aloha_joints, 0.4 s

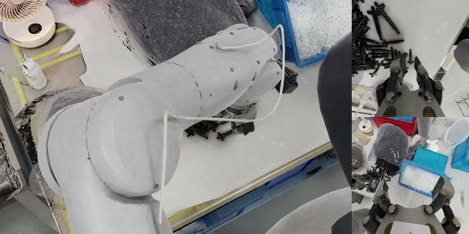R joints -60 -23 102 -123 -14 12 80, 450 -333 259, 75 24 -62, 31 -95 1, 121. L joints 143 96 -143 -85 -25 -17 -50, 359 -68 36, 0 -8 -100, -100 0 0, 16. Camera 91 210 843, 38 -20 -90, -47 -88 0
[2.501, 1.682, -2.488, -1.486, -0.442, -0.300, -0.865, 0.13, -1.041, -0.407, 1.773, -2.141, -0.243, 0.210, 1.396, 1.00]

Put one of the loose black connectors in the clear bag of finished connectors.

[2.529, 1.696, -2.476, -1.468, -0.414, -0.310, -0.848, 0.14, -1.041, -0.407, 1.773, -2.141, -0.243, 0.210, 1.396, 1.00]
